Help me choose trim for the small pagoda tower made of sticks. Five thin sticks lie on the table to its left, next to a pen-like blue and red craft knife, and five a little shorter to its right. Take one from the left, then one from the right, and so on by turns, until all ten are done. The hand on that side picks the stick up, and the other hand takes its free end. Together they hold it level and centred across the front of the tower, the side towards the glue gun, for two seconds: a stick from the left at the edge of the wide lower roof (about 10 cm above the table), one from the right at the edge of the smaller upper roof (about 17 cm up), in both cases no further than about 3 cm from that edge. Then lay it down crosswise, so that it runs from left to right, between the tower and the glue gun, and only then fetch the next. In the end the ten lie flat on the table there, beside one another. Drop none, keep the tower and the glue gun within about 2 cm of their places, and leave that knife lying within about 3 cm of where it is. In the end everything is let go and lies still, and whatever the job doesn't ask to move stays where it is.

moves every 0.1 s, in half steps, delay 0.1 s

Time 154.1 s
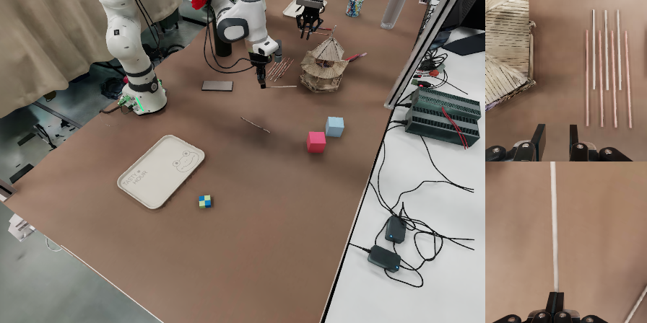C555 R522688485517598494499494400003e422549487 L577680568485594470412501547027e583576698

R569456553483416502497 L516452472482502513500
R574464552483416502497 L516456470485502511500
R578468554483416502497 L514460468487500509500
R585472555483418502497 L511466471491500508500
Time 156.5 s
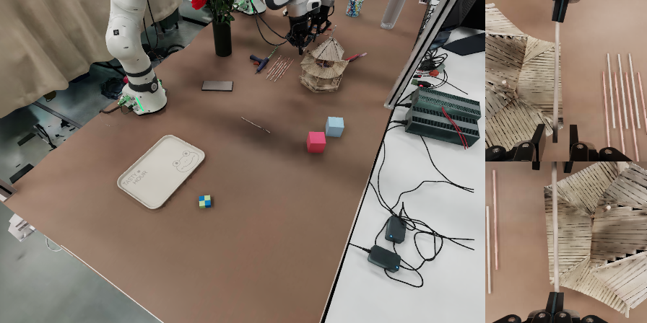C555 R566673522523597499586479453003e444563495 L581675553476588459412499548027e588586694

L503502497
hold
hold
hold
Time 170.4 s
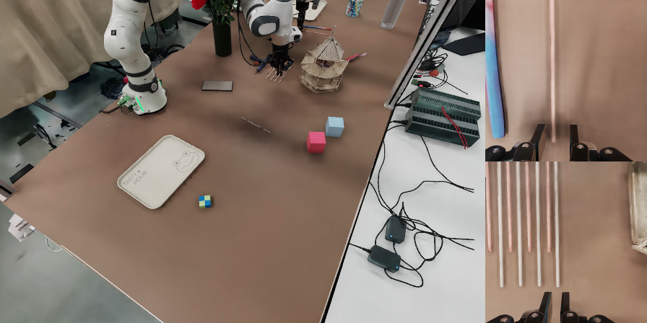C555 R543701523508599508588497452013e447566492 L587713649507600496467499406027e532552680

L510506502
L507504502
L504500502
hold
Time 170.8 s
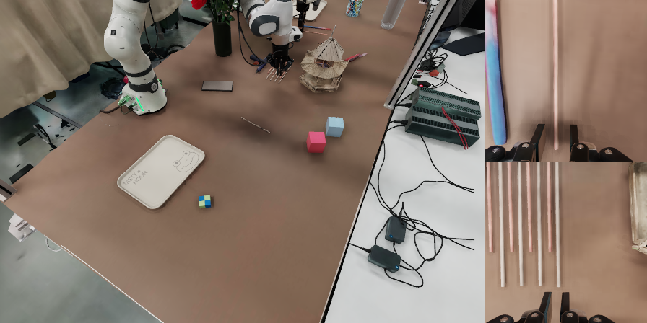C555 R543701523507599508588497452013e447566492 L588714649509600498467501405027e532553678

hold
hold
hold
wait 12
R499500499501500499513 L497498500499500501473
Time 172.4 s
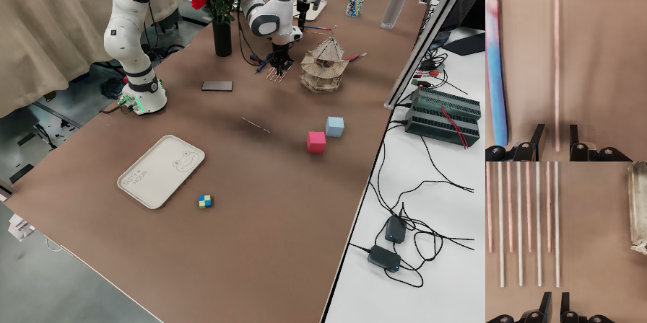C555 R544700523507599508588497452013e447566492 L588714649510600497468501405027e532553678

R499496499501500499513 L499500501500500500473
R499492496504500499511 L500500500500500500476
R499488493506500497500 L500502500500500500486
R498482491509500495500 L499480493500500500495
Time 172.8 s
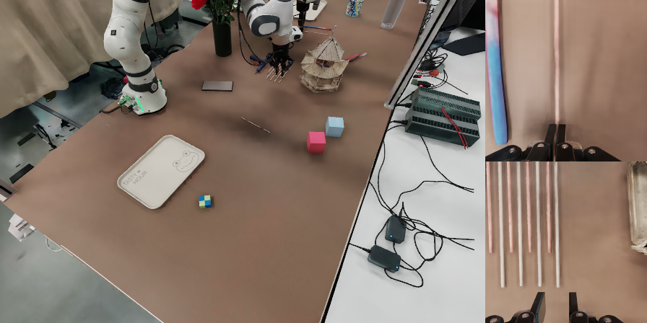C555 R544700523507599509588498452026e447565492 L588714649509600497468500405003e531552679

R496476490509500495500 L498458483e466478536
R498472491510498491500 L490440456501522499500e458470552
R496468490510498491500 L474430429501542499500
R495468491512498489500 L465440416501558499497
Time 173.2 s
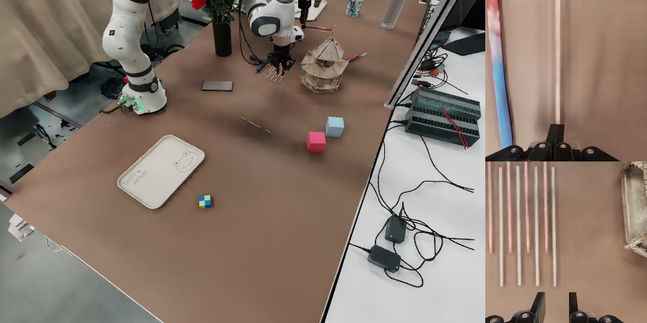C555 R545698522508599514588500452026e446565489 L590706644513599497457503410003e528550683

R496466490513500488500 L465452416503564497497
R498466491516500488500 L471466426504568496497
R499466490516500488500 L482472430506572495497
R499466490516500485500 L492474432507576493497
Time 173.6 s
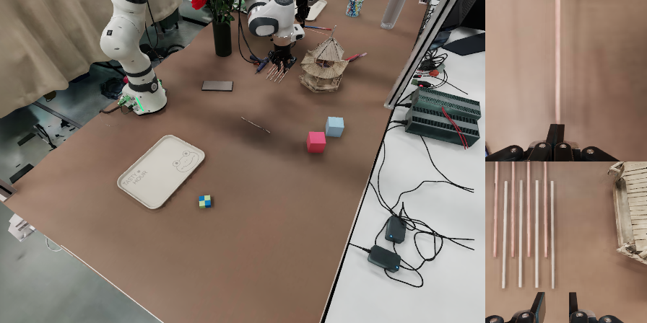C555 R546694521511597523588501452026e445563485 L585700632514599492429505430003e526547689

R502466490516500485500 L495476432509578492497
R500468492515500487500 L495478429509578492497
R502468490513500488500 L495482429510578491497
R503470492511500488500 L497484430510578491497
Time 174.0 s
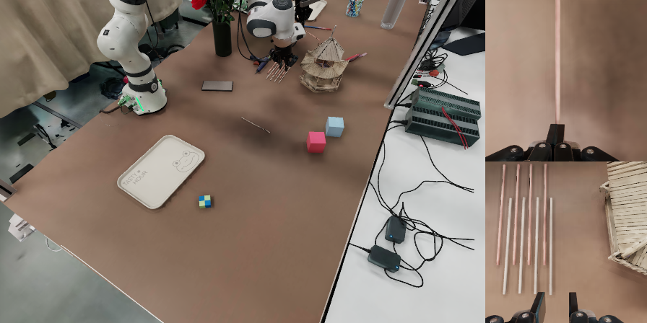C555 R548690521515594532588502452026e443562482 L583697623515598488409509459003e526547689

R503472492511500488500 L498486432510578491497
R505474493509500489500 L499488431510578491497
R505476493508500490500 L500490428512576489497
R506478492505502490500 L499492418512576489497
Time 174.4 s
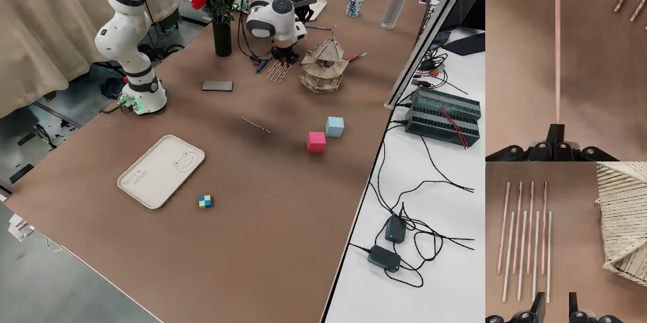C555 R550687521518590539588503453026e443562478 L581693611515597482401516504003e526548688

R507478493505502490500 L498496411512576489497
R509480495503502492500 L493500388512566489497
R512482495502502493500 L491502368510556491497
R512484495499502493500 L487506345510536493497
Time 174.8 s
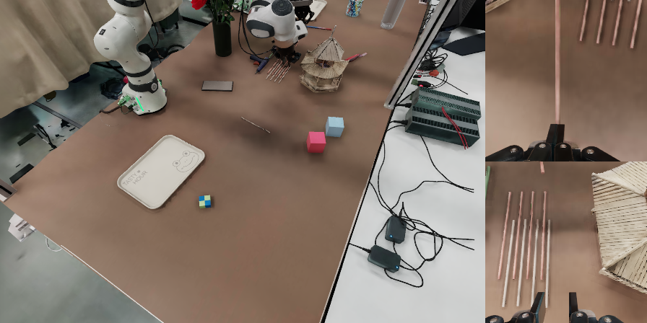C555 R551685521520588542588503452026e442561477 L579689599514597479409521535003e525549684

R513486496 L485510331510520496497e451568374
R513490499 L487516339510508499497e449574374
R513494499 L489522351510504499497
R511498501 L495524381510502496497
